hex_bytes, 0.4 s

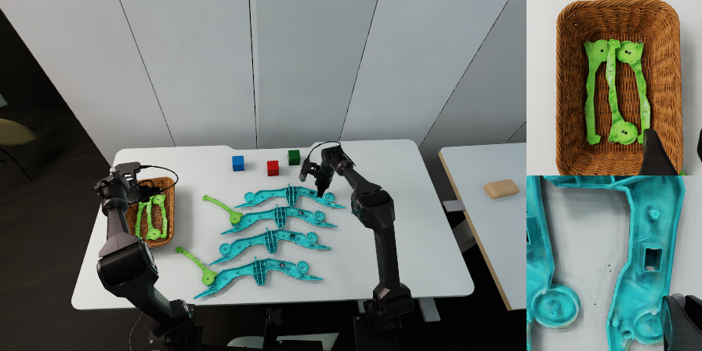R 216 1039 637, -3 100 3, 31 -2 95, 9. L -418 862 496, -6 93 37, 99 0 15, 31. Camera 1095, -1 83 56, 100 2 0

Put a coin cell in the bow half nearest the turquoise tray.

8317FF86D800800800FFF800800800800800800AF3
